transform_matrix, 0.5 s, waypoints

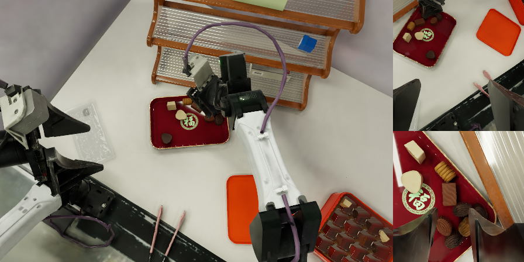R 408 125 74, 11 67 -73, 99 -13 3, 38. L 135 213 319, 70 -56 -44, -50 -83 24, 86. Camera 150 -2 761, 23 14 -96, 51 -86 0
right matrix: 0.078 0.991 0.107 0.408 0.730 -0.130 0.671 0.125 0.679 0.026 -0.734 0.074; gripper: 0.038
left matrix: 0.499 -0.504 0.705 0.135 -0.052 -0.829 -0.556 0.213 0.865 0.241 -0.440 0.319; gripper: 0.086

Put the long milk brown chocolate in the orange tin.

right matrix: 0.066 0.995 0.074 0.404 0.724 -0.099 0.682 0.144 0.686 0.009 -0.727 0.067
left matrix: 0.503 -0.499 0.706 0.134 -0.056 -0.834 -0.549 0.212 0.863 0.236 -0.447 0.319
